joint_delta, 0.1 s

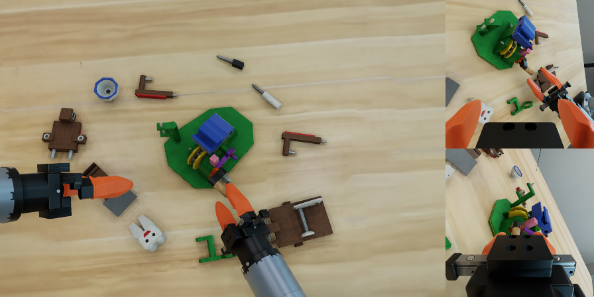R joints 81 124 -36 -52 -53 -24, 257 -10 86, 86 36 -36, 49 -42 76, 41. L joints -19 87 -59 31 -36 -21, 269 158 203, 18 -70 -69, -22 -72 66, 85. Camera 138 1 756, 30 -2 -95, -8 -100 0

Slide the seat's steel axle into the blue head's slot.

R499450519535529478541 L498498512481488451501
